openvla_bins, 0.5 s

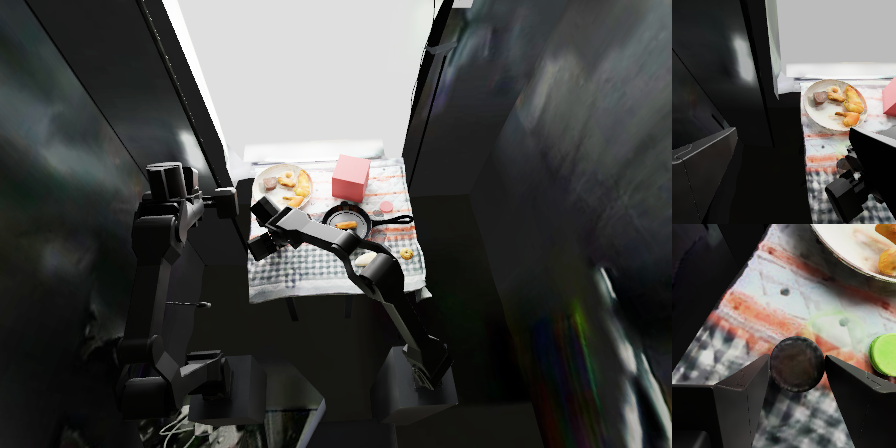R -164 43 1084, -25 13 96, 85 -45 28, 39. L -305 -62 846, -5 -32 94, 100 -5 4, 86. Camera 984, 0 -53 -85

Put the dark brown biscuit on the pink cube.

212 67 108 128 134 133 84 128 128 128 128 128 128 255
